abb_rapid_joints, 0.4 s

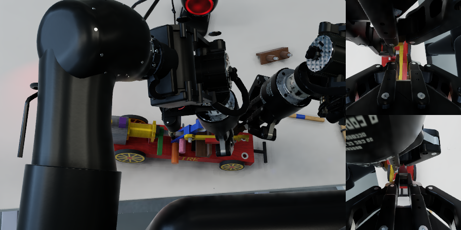R joints 114 -23 -35 102 92 -33 -19, 306 -93 178, 4 20 -98, 99 -11 1, 15. L joints -107 -2 31 -83 -96 20 20, 283 -66 143, -6 -42 -91, -99 11 1, 15. Camera 3 197 883, 41 -18 -89, -9 -98 16
T_ROB_R: MoveAbsJ [113.7,-22.9,-35.5,101.8,91.5,-33.1,-18.9], vmax, fine, tool0;
T_ROB_R: g_MoveTo 15.4;
T_ROB_L: MoveAbsJ [-106.5,-2.2,31.3,-83.3,-96.3,19.6,20.0], vmax, fine, tool0;
T_ROB_L: g_MoveTo 15.0;

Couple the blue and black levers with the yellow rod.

T_ROB_R: MoveAbsJ [116.9,-20.2,-40.9,101.5,93.8,-28.7,-20.1], vmax, fine, tool0;
T_ROB_R: g_MoveTo 12.2;
T_ROB_L: MoveAbsJ [-107.0,0.6,28.5,-85.1,-94.7,21.8,20.5], vmax, fine, tool0;
T_ROB_L: g_MoveTo 12.9;
